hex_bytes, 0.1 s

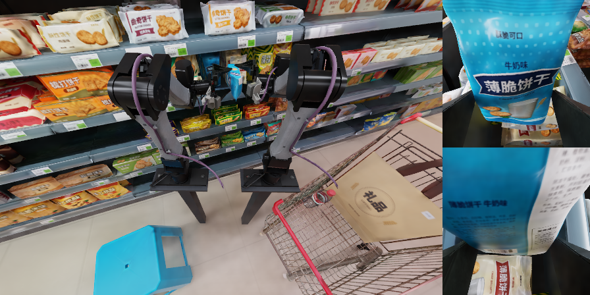R 66 313 639, -99 1 17, -1 -100 2, 78. L 32 311 595, 99 -2 12, 2 100 0, 86. Camera 441, -1 79 61, 100 1 0

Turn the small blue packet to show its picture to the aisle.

8008008008008008002EA804800802800800800001
